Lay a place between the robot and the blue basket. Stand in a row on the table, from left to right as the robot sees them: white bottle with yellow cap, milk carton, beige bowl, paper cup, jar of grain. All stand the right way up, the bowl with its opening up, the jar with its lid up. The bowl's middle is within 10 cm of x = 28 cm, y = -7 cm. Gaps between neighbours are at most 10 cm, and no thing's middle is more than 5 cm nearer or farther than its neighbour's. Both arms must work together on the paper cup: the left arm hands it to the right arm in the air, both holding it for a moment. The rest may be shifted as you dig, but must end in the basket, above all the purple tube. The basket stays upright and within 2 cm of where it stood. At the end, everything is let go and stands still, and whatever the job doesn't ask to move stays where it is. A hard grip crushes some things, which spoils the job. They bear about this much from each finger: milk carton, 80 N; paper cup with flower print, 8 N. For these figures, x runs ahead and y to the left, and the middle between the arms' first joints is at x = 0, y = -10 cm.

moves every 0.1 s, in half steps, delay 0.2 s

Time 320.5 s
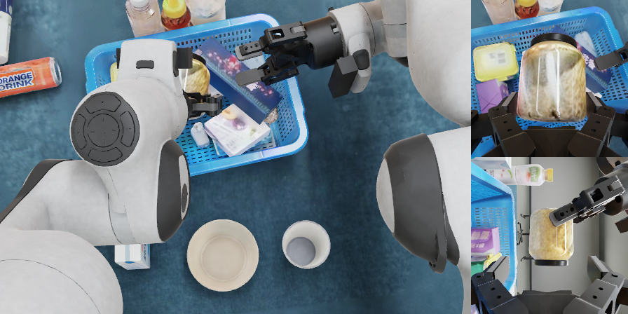C573 R498705349405501469499400500085e558624282 L479706336514588546599488494071e453589218

hold
hold
hold
hold
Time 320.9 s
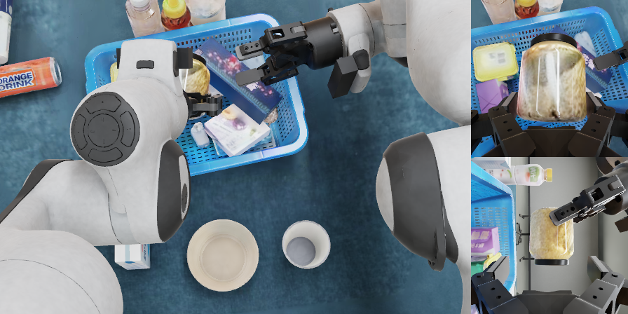C573 R498706349405500469500400500085e558624283 L479706336514588546599488494071e453589218

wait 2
R475496489
R448496480
R425494469500498498500
R412498464
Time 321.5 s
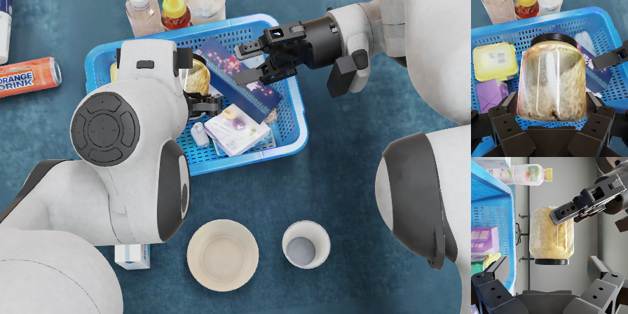C573 R496705349405498469502400500085e557625283 L479706336514588546599488494071e453589218

R412500462499500494500
R418498460499502494500
R438496465499502492500
R455494471499504492500
